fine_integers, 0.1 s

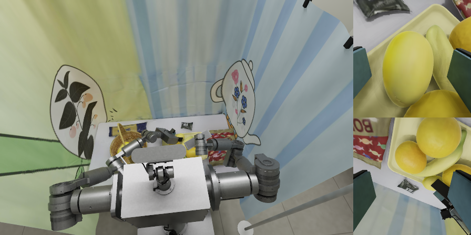R 359 -190 186, 38 -7 -92, -34 92 -21, 73. L 482 -77 56, 23 -69 -68, -76 -56 31, 73. Camera -194 -42 1269, 57 -3 -82, -10 -99 -3
35945,-18990,18624,-5400,27107,-2000,7250,48209,-7726,5601,22427,-9563,7023,7276

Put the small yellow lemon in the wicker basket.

35942,-18991,18625,-5402,27104,-1987,7324,48551,-8552,5014,22419,-9544,7020,7190
